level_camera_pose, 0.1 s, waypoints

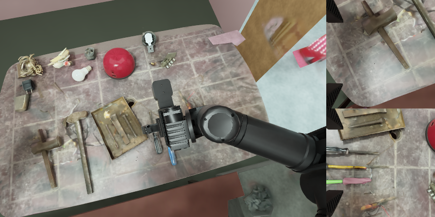R 1 634 169, -15 95 27, 96 7 27, 108. L -579 624 20, 0 100 1, -21 1 -98, 107. Camera 774, 0 94 34, 100 0 0
R500658292485595527596507527108 L355656255500600501479501402107

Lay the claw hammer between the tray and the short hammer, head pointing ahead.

R510656292485595527596507526108 L355656255500600500479500402107
